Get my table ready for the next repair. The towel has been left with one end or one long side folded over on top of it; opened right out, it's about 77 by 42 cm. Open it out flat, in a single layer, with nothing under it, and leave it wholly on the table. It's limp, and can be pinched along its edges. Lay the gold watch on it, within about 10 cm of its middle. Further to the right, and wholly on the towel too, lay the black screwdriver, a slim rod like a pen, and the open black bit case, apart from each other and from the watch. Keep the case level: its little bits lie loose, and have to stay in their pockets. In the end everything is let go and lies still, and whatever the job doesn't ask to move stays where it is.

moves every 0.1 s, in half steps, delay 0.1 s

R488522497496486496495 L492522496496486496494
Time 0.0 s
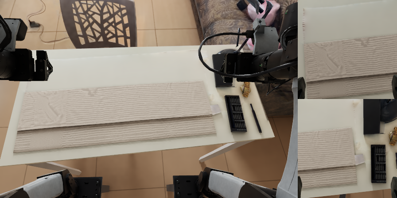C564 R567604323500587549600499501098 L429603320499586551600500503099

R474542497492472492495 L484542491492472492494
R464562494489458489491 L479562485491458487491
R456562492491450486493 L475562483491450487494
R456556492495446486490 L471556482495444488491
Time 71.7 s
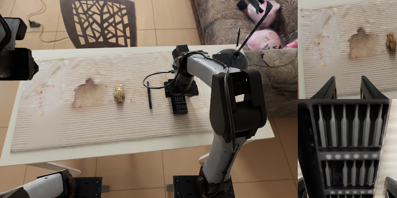C564 R540680339502600500599498510084 L429603320498586551600500503029

hold
R504498502
R504498502
R504498502
R504498502
R504498502
R504498502
R504498502
R504498502
R504498502
R504498502
hold
R502472500
R502446500
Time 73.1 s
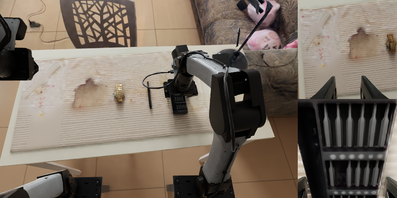C564 R539680339502600499599499510084 L429603320498586551600500503029

R504404498
R508370492
R525346479514500501500
R540336464524502501500
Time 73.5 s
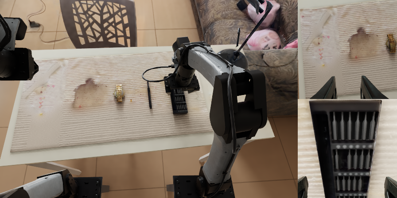C564 R539669341501600499599499510084 L429603320498586551600500503029

R559342451530504502500
R567354447532504500500
R569372444530504500500
R567380443528502499500
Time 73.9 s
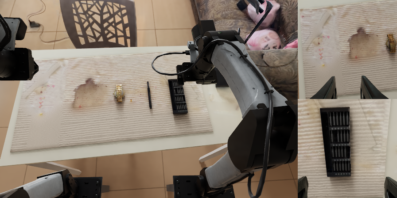C564 R546644337499599517600500507084 L429603320498586551600500503029

R565382447528502499500
R563378449530502500500
R558370455534500500500
R556362455538500500500
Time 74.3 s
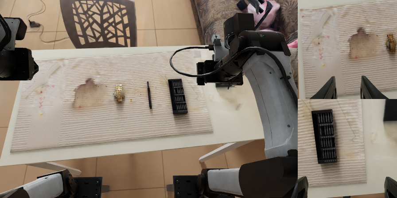C564 R558627329501595530600499502084 L429603320498586551600500503029

R548372458536498500500
R540388460532496502500
R520428471522494501500
R503462482512492501500
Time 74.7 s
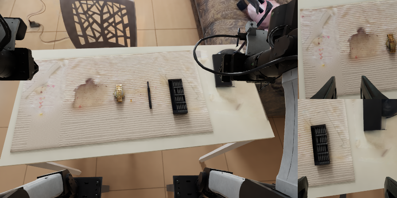C564 R567608324502589545600499498084 L429603320498586551600500503029

R493482490508492500500
R492484494508494500500
R494482498510496499500
R494482498510496499500
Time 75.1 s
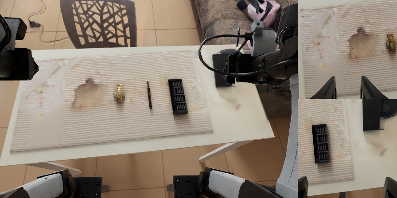C564 R568607323500589545600500500084 L429603320498586551600500503029

R496482498510498499500
R498484500508498498500
R500490504
R502498506
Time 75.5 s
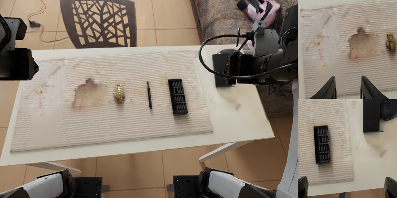C564 R567605322500588548600499501084 L429603320498586551600500503029

R502500506
R502500504
hold
hold
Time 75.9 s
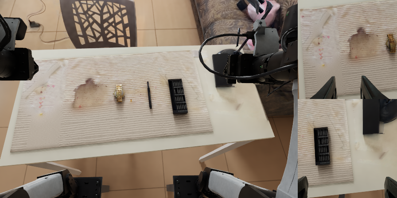C564 R567605322500587549600499501084 L429603320498586551600500503029

hold
hold
hold
hold
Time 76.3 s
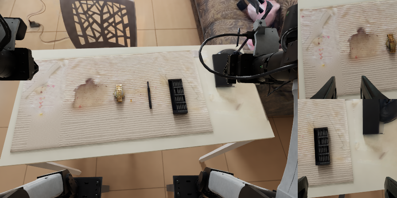C564 R567605322500587549600499501084 L429603320498586551600500503029

hold
hold
hold
hold
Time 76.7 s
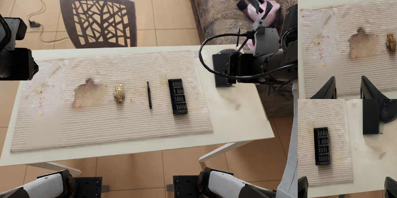C564 R567605322500587549600499501084 L429603320498586551600500503029

hold
hold
hold
hold
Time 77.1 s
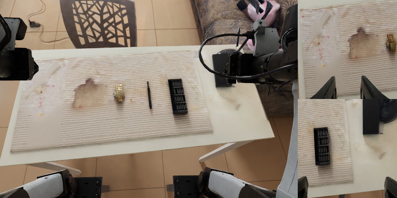C564 R567605322500587549600499501084 L429603320498586551600500503029

done
